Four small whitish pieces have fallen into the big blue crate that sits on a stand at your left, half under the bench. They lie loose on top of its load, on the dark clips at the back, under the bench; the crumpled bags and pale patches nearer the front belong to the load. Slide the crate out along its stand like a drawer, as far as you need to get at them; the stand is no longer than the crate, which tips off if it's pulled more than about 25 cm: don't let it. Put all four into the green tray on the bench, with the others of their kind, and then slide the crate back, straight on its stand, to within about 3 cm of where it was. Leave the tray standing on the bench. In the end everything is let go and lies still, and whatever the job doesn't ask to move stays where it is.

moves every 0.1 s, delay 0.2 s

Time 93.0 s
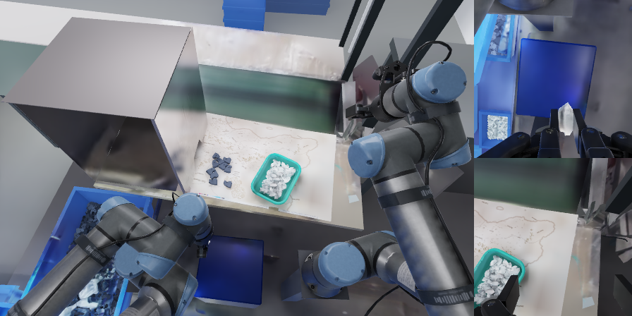C557 R591651380502587549600499497087 L469719306500600500498500600015

L530484541500501500490
L536486549
L542490556500502500490
L547496561
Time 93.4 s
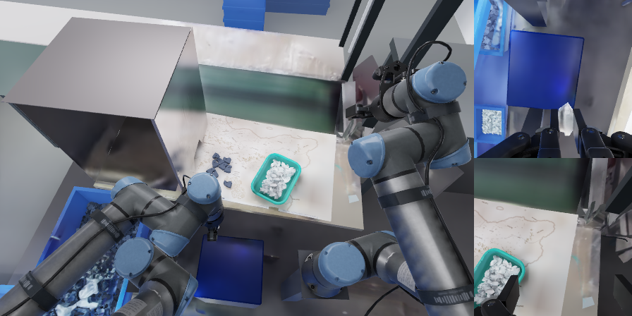C557 R591651380502587549600499497087 L478714318500600500499500600015

L551504565
L553512567500501499490
L554522568500502499490
L554530566
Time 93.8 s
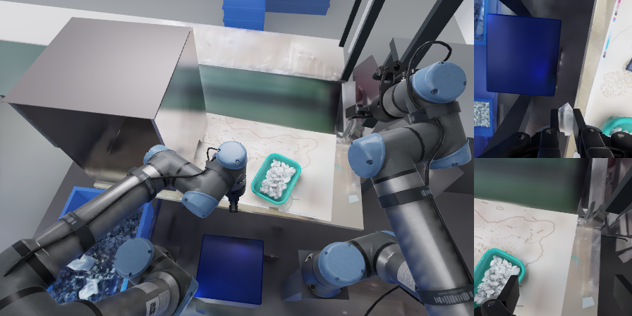C557 R591651380502587549600499497087 L494713340500600500500500600015

L553538563
L550544558500501500490
L546548552
L540548545500502500490
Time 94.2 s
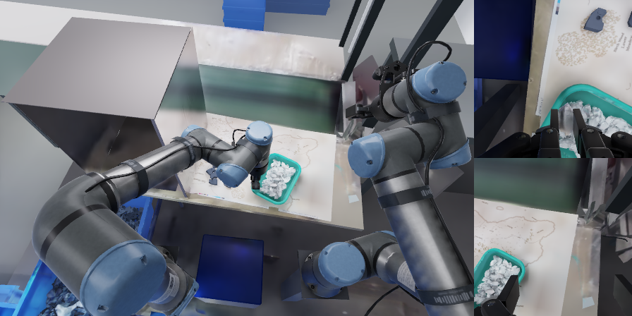C557 R591651380502587549600499497087 L513724363500600500502500600015

L534545538
L527540530
L520532521
L513520512
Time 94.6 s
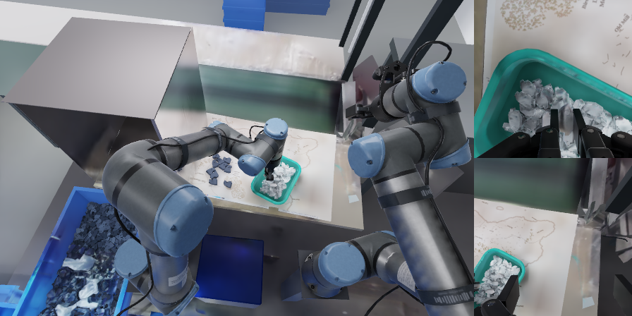C557 R591651380502587549600499497087 L526739378500600500504500600015

L506509506
L502502502
hold
hold
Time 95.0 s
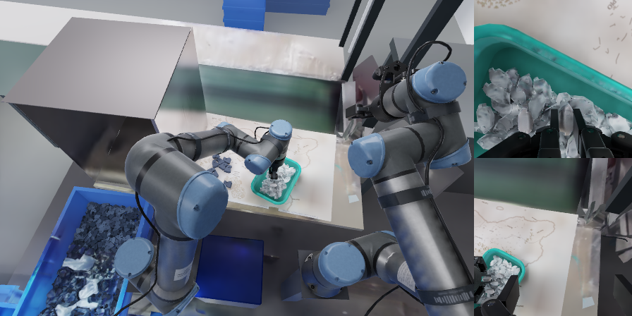C557 R591651380502587549600499497087 L531748383500600500504500600015

hold
L500499501500500500522
L500498501500500500522
L500498501500500500522
L501499501500500500512
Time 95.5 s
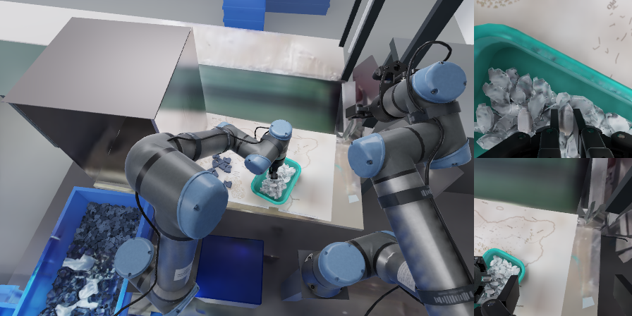C557 R591651380502587549600499497087 L531748383500600500504500600015

hold
hold
hold
hold
